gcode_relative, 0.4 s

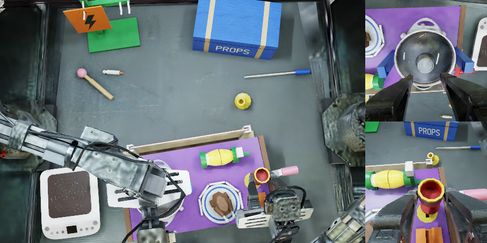R -130 -156 192, 88 10 -47, 11 -99 -1, 34. L -157 74 233, -12 -2 -99, -14 99 0, 39. Camera -163 12 949, 21 1 -98, -2 -100 -1

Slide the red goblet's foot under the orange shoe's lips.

T1 G91 G1 X-8.7 Y3.1 Z-1.6 A-0.6 B-1.1 C1.2 S0.0
T2 G91 G1 X0.0 Y0.0 Z0.0 A0.0 B0.0 C0.0 S39.8
